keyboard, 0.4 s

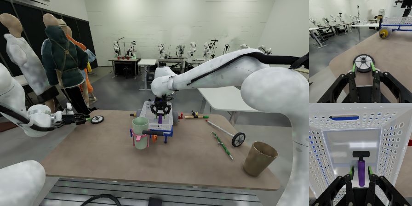R 47 466 665, 0 100 1, 100 0 -8, 48. L -500 527 727, 75 31 59, 62 0 -79, 50. Camera 571, 1 47 88, 100 -1 0

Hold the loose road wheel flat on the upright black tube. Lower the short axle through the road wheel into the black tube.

R> d8 r48 s1 q1 x8
